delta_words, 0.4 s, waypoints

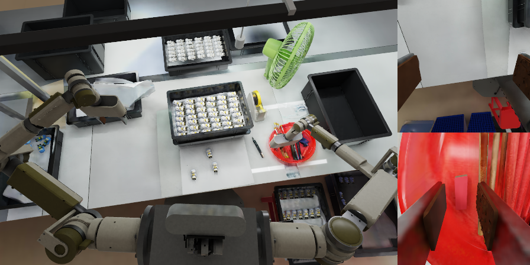R 450 1246 410, 0 100 0, 98 1 20, 27. L -361 817 389, 0 100 2, 100 0 -3, 84. Camera 1273, -1 93 38, 100 2 0

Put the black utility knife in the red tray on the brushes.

R up 44 tipaway 0 open 1 L right 0
